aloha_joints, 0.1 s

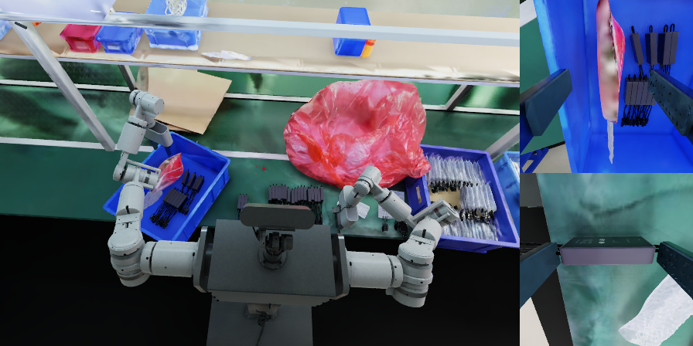R joints -47 52 39 -108 57 105 -37, 329 -342 39, 0 0 -100, 100 1 0, 87. L joints -153 -71 119 -70 -41 121 3, 527 495 240, -1 0 -100, -41 -91 1, 68. Camera -175 39 1275, 51 1 -86, 5 -100 2
[-2.667, -1.246, 2.077, -1.215, -0.711, 2.111, 0.049, 0.72, -0.824, 0.901, 0.688, -1.891, 1.002, 1.830, -0.650, 0.93]

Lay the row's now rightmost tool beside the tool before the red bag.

[-2.667, -1.246, 2.077, -1.215, -0.711, 2.111, 0.049, 0.72, -0.807, 0.900, 0.692, -1.903, 1.021, 1.850, -0.638, 0.91]
